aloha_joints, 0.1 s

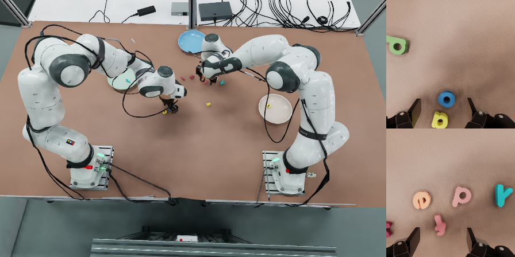R joints 32 39 9 -99 -8 138 74, 509 -95 27, -1 1 -100, -49 -87 0, 70. L joints -18 27 -30 -131 28 149 -26, 318 124 20, 0 2 -100, -72 -69 -1, 69. Camera -290 -19 1198, 38 0 -93, 2 -100 1
[-0.320, 0.463, -0.532, -2.290, 0.486, 2.606, -0.450, 0.78, 0.560, 0.686, 0.152, -1.724, -0.146, 2.413, 1.294, 0.79]

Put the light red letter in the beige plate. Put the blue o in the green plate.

[-0.334, 0.489, -0.518, -2.272, 0.494, 2.631, -0.450, 0.79, 0.584, 0.733, 0.134, -1.687, -0.160, 2.419, 1.329, 0.79]
